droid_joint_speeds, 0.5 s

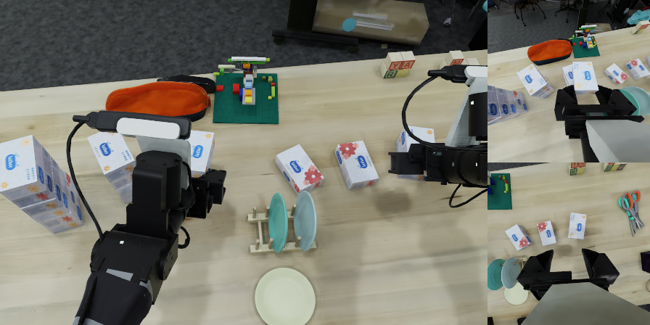R joints -7 73 59 -44 0 0, 331 -286 142, 51 -5 -86, -11 -99 0, 85. L joints -18 65 43 -16 -3 -2, 354 149 163, 77 -19 -61, -24 -97 0, 56. Camera 19 90 768, 49 -5 -87, -11 -99 0

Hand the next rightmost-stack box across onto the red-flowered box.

[0.22, -0.03, 0.12, -0.24, -0.58, -0.85, 0.10, 0.16, 0.26, 0.60, -0.78, 0.77, 0.75, 0.55]
